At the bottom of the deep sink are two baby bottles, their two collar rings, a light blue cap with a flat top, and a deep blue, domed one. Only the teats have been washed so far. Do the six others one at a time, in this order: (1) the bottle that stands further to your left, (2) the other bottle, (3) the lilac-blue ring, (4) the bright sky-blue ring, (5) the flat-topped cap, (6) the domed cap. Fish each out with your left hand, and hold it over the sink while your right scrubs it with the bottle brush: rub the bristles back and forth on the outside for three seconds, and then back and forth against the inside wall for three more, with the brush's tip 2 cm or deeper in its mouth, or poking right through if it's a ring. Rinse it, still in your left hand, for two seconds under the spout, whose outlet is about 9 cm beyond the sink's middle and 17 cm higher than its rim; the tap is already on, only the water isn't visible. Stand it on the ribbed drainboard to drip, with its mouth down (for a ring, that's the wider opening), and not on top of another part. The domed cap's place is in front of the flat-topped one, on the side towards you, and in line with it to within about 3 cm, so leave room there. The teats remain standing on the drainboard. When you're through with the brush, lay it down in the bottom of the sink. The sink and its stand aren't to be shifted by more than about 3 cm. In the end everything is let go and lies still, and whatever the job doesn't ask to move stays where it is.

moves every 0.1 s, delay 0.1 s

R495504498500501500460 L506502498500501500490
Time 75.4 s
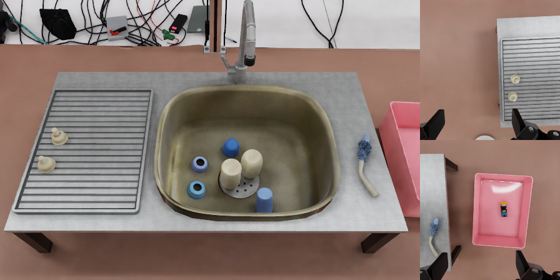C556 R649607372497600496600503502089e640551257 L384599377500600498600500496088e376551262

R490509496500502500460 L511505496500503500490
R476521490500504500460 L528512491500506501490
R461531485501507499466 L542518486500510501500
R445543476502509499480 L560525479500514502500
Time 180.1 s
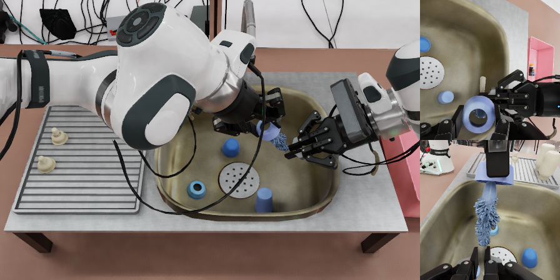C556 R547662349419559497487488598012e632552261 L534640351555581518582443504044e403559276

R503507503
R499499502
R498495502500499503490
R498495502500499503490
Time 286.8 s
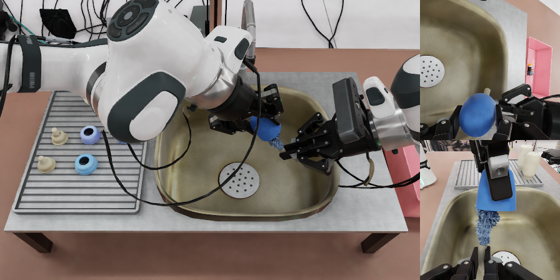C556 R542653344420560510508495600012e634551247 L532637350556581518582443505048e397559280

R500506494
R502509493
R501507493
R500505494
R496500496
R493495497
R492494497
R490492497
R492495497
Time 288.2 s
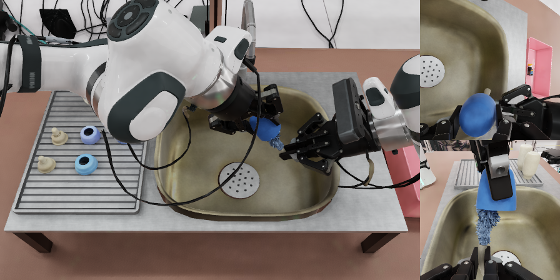C556 R542653344420560510508495600012e634551247 L532638350556581518582443505048e397559281

R499503495
R496499497
R493495497 L500498501
R491491498 L500498501
R491492498 L500498501
R492494497
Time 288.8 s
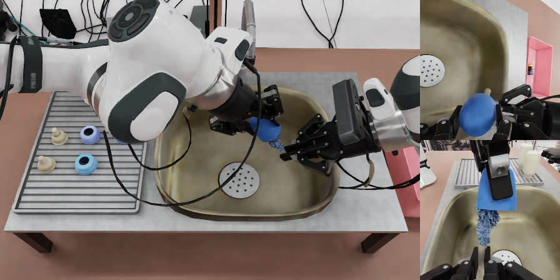C556 R542653344421560510509495600012e634551247 L532638350556581517582443505048e397559281

R496499495
R499504494
R501506493
R503509492
R501507493
R499504494
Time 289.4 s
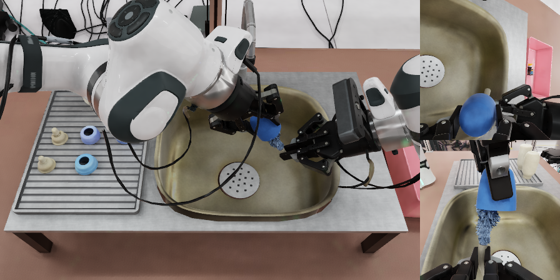C556 R542653344421560510509495600012e634551246 L532638351556581518582443505048e397559281

R495498496
R492494497
R491493497
R490491497
R493495496
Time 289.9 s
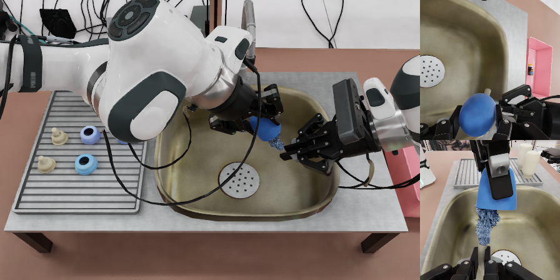C556 R542653344421560510509495599012e634551246 L532638351556581518582443505048e397559281

R496499495
R499504493
R502508493
R502508493
R502508493
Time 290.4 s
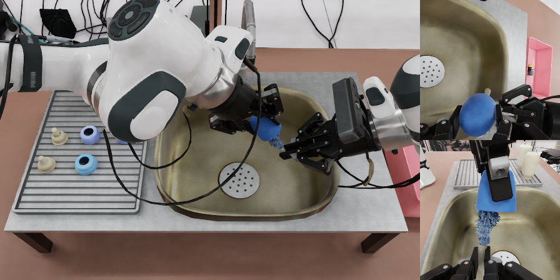C556 R542653344421560510509495599012e634551246 L532638351556581518582443505048e397559281

R498503494
R495498496
R493495497
R490492497
R491493497
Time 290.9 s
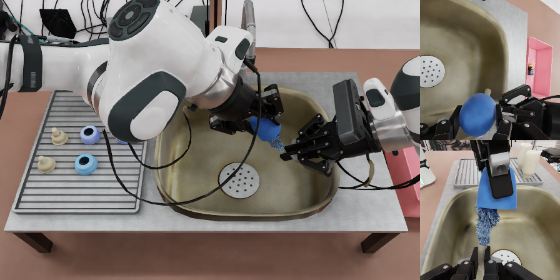C556 R542653344421560510509495599012e634551246 L532638351556581518582443505048e397559281

R492495496
R497500495
R500505494
R503508500502496498490
R506512506504495498490
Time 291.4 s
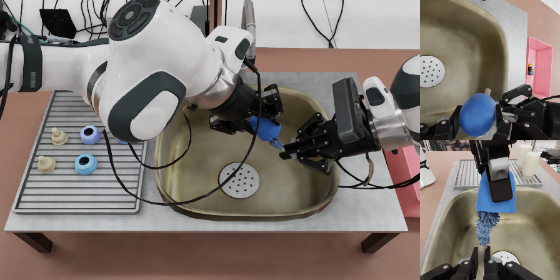C556 R542653344421560510509495599012e634551246 L532638351556581518582443505048e397559281

R515522510506494498490
R522533514506494498490
R523536512503495498490
R520533510500497499490
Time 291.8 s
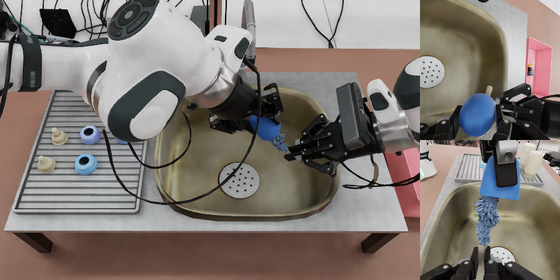C556 R547658345421561510503487599012e634551248 L532638351556581518582443505048e397559281

R511523509 L501501497
R504514508 L502501497
R500508507 L502501497
R498505507 L502501497
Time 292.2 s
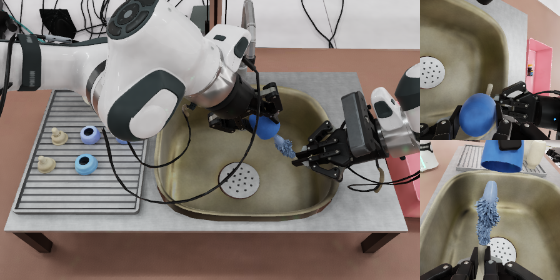C556 R550663346422561509502488599012e633551251 L532638351556581518582443505048e397559281

R498504507 L501501497
R499504507 L501501498
R499504507
R499503506
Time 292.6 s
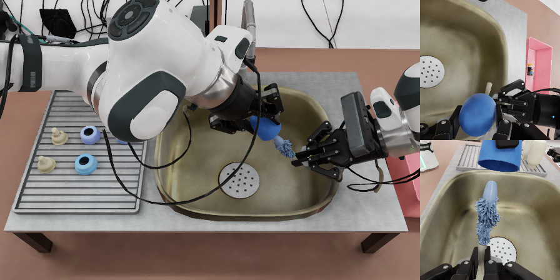C556 R550663346421561509502488599012e633551252 L532638351556581518582443505048e397559281

R499501504
hold
hold
R500498498
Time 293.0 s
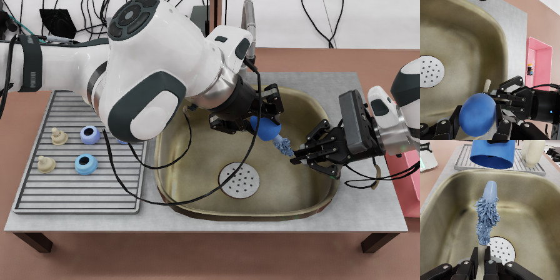C556 R550664348421561508502489599012e632551255 L532638351556581518582443505048e397559281

R501499498
R501499498
R501499498
R501499498
R501499498
R501499498
R501499498
R505503497 L499500502502501502490
R510507497501499499490 L499501503505502503490
R514490495500492496490 L498501508511505505490
R517472494500485493490 L497501512515507507490
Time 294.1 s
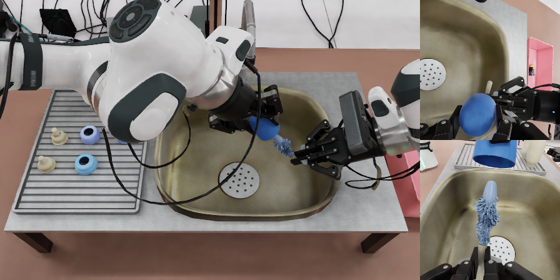C556 R551665347422562507499488599012e633551254 L532638352554582520584445499048e398559281

R532452495496489487490 L496502520522511510490
R546439499494498482490 L495504527527513512490
R553441499493507480490 L495508536531516513490
R554449497494513480490 L496512541532517513490
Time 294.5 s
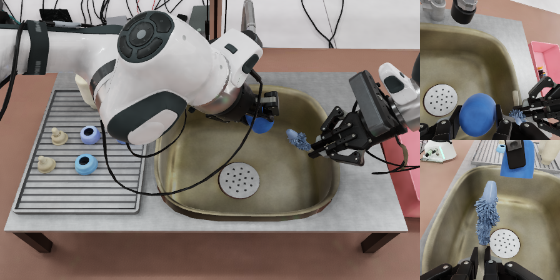C556 R559654347429571496488493599012e635551248 L529640358548581534588457477048e399560281

R544465495495512484490 L496519549531519512490
R533479496496510488490 L497524554530520512490
R520492497497506492490 L499525555526518510490
R512501499498504494490 L502523553523516508490
